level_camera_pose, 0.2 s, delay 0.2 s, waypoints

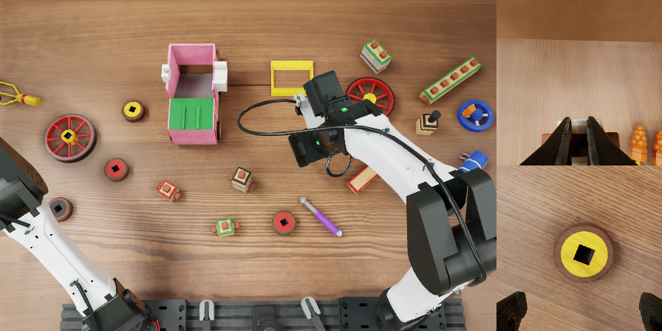R 136 841 325, -10 97 21, 93 2 37, 76. L -648 798 400, -71 70 3, 3 0 100, 12. Camera 905, -1 95 32, 100 1 0
R534710331490597521593502537076 L338700350429570503503500600012

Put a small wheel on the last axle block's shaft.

R533709333490597524593500537076 L338699350429570502504500600000
